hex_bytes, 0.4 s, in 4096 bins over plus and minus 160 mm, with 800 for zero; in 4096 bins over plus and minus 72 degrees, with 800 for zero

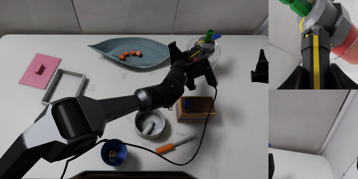R 365 404 322, 20 19 96, 93 -34 -12, 91. L 178 562 429, 40 40 82, 47 68 -56, 28. Camera 706, 0 88 48, 100 0 0

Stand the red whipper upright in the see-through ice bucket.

80080080080080080014886F78C7CD8198197F5979
